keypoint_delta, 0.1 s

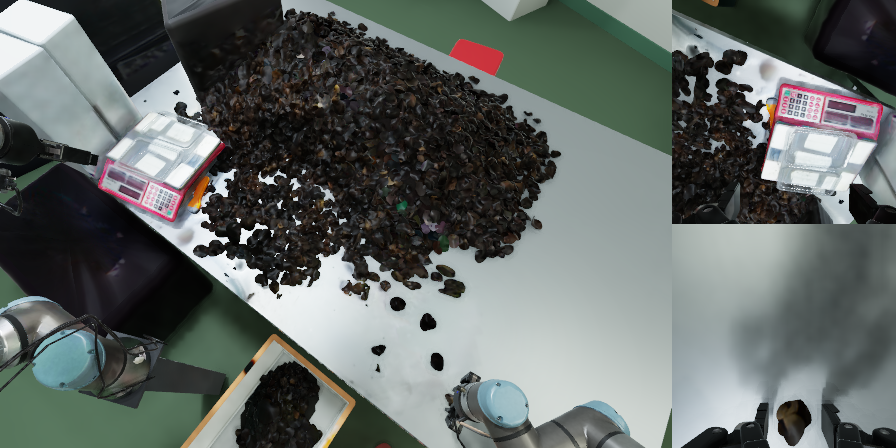R 300 1001 -5, 0 100 0, -51 0 -86, 47. L -541 590 454, 12 89 45, -97 1 23, 88. Camera 1018, 0 89 45, 100 0 0

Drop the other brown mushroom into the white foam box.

R500500500498500496502500504
